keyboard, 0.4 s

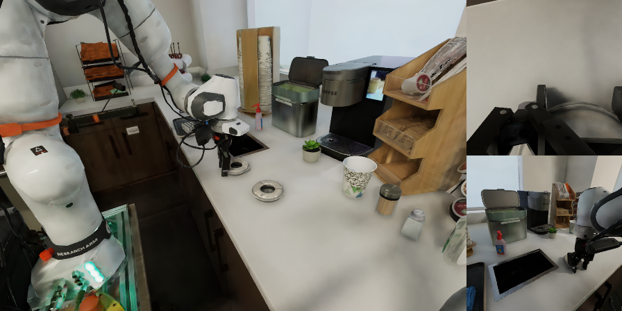R -81 473 728, -13 99 -3, -20 0 98, 60. Camera 484, -4 49 87, 100 9 0

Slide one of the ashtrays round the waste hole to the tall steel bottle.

> d16 f2 q6 x1
